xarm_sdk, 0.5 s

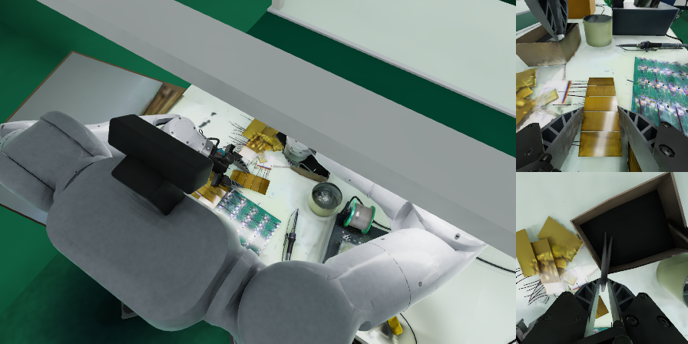R 375 -38 68, 7 10 -99, -25 -96 -12, 9. L 271 67 10, 19 -71 -67, -97 -25 -1, 51. Camera 3 -156 820, 35 22 -91, 53 -85 0
right.set_servo_cartesian([375.5, -38.4, 67.6, -173.2, -2.4, -14.7])
right.set_gripper_position(90)
left.set_servo_cartesian([271.4, 66.5, 9.5, -179.0, -47.7, -76.0])
left.set_gripper_position(522)

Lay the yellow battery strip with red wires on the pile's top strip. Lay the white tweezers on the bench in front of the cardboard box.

right.set_servo_cartesian([360.1, -38.7, 79.9, -173.4, -13.9, -14.4])
right.set_gripper_position(0)
left.set_servo_cartesian([267.2, 76.4, 31.3, -179.6, -47.1, -75.4])
left.set_gripper_position(395)
